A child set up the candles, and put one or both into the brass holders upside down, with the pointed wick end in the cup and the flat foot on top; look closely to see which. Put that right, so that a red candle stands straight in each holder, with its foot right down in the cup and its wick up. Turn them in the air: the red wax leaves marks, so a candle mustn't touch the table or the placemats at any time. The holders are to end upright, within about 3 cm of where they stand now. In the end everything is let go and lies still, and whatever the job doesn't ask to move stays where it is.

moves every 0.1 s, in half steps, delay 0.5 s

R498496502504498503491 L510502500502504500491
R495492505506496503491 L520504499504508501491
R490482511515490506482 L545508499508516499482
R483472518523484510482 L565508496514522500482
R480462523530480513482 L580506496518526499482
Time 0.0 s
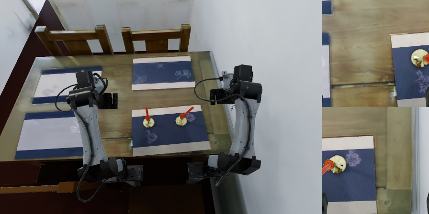C561 R565674358496590544600501505098 L433673354498589545600500504098

R476454527534476513482 L583504498523528497482
R473450530536474516482 L583504502523526497484
R471450530538472516482 L584506505523526497492
R469450532538472516487 L584504507525526498500
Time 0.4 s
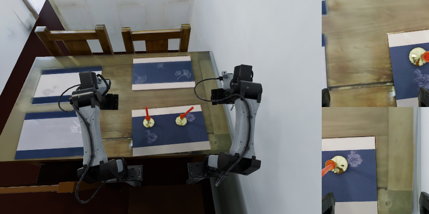C561 R564673359494589546600503507075 L438676354502589546600500496076

R469448530540470514494 L582502508525526496500
R467444529540470514500 L579500510525524496500
R469442530542472514500 L581500512527524496500
R467442529542472514500 L583500511527524496500
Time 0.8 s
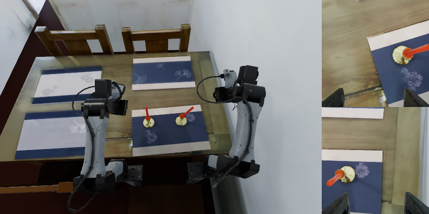C561 R562669361485582555598508515051 L451679352510585551598500480056

R470442528542472514500 L581500510527524496500
R470438528542470514500 L581496512527524496500
R470436528542470514500 L583496513527524494500
R470436526544470515500 L585496513527526494500
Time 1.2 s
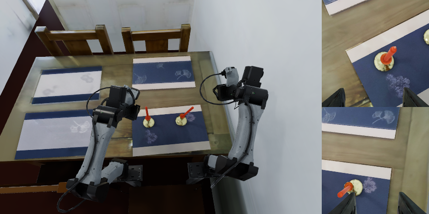C561 R560664364473571564595512527042 L466682351522580555593501463055

R470440526542470514500 L585496511527526494500
R470440524542472514500 L587494513527526494500
R468434522544472515500 L589496513527528494500
R471434520544472515500 L591500514527528494500
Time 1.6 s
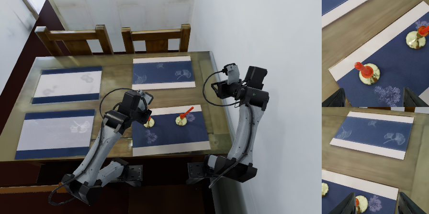C561 R557659368461558571591515539042 L480685350532575558585505447055

R473432518544474515500 L591500512527530494500
R473430516542474514500 L591498512527530494500
R476432513540476514500 L583494511527528494500
R479440507535480511500 L567490510523522495500
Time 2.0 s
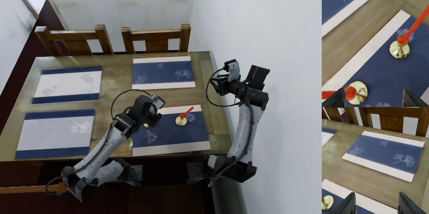C561 R553653373447541574584514553042 L495688349544569558574509434055

R481448505529482508500 L557488509521520495500
R483454504525484508500 L549488507517516494500
R486458502523486506500 L546490505515516494500
R488468502517488507500 L538494504513514496500
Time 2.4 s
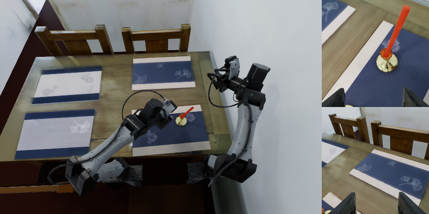C561 R551649376438527574578511562042 L507692349552564556564514425055

R490472500516490504500 L532494503513512496500
R490476500514490504500 L528494500510510498500
R490480500512490504500 L527494498509510497500
R490482502510492503500 L526496500509510497500
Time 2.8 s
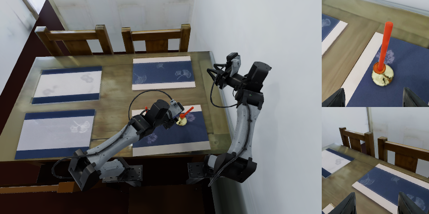C561 R549644378432515572573507568042 L515692349558560556557518420055

R490484502510492503500 L526496500509510497500
R491486503508492503500 L524496500507510497500
R493492503506494503500 L520496499507508497500
R494492501504494503500 L514494498505508497500
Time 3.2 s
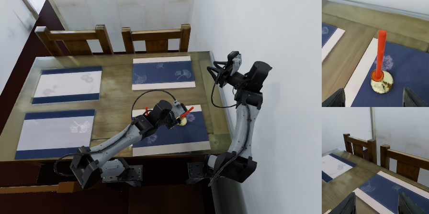C561 R549641378429509570571504571042 L519693349561557555554522418055

R494494501 L512494498505506497500
R494496501 L511494496503506496500
R496498501 L510496498502506498500
L509496497
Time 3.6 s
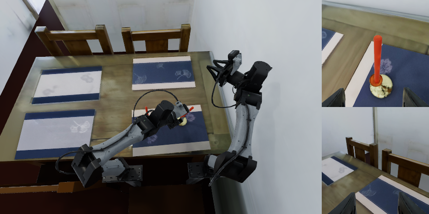C561 R548639378428506569570503572042 L521693350562556555552523418055

L507498497
L504498499
hold
hold
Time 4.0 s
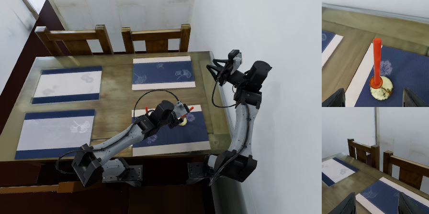C561 R547639379427505568568502573042 L522692350563555555551524417055

hold
hold
L505504505
L511510510
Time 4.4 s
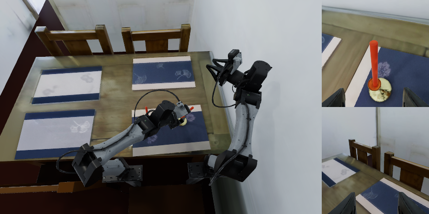C561 R547638379426504568568502574042 L523692349564555554550524416055

L523524522
L532532529500498498500
L541538537
L545538539503496496500
L543532539503496494500
L541524539505496495500
L537508536505494493500
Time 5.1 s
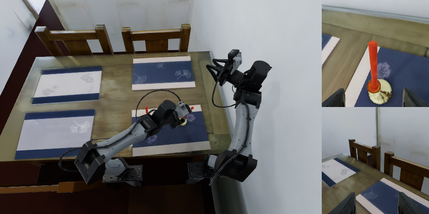C561 R547638379426504567568502574042 L525696351564556553549524416055

L533498535505494493500
L528486530505496491500
L522482526505496491500
L513480518505494493500
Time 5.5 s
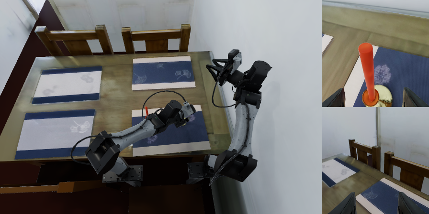C561 R547638379426504567568502574042 L531705356563558552548523416055

L508482515503494494500
L506480513503494494491
L504482511503494494491
L504484511503494496482
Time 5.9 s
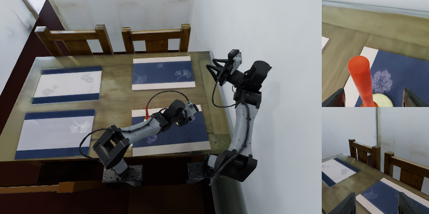C561 R547638379426504567568502574042 L535710359563557552548523416055

L502484510501494496482
L503488509501496496482
L501492506500496498482
L497500504500498500483
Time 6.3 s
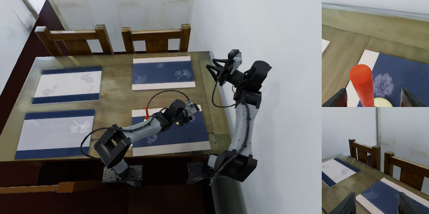C561 R547638379426504567568502574042 L536709360564556553549524416049

L498502502500498502487
L498502502500500502490
L500502500500500502491
L500502500500500502495
